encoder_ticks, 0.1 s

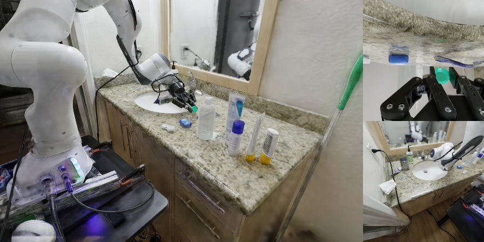R joints 36 38 -24 -112 -47 110 141, 539 -83 38, -11 -89 -45, 99 -12 0, 30. Camera -94 -581 380, 66 60 -45, 68 -73 2
2456,2480,1774,773,1510,3305,3652,30

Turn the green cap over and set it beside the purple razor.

2459,2524,1778,815,1501,3303,3652,0
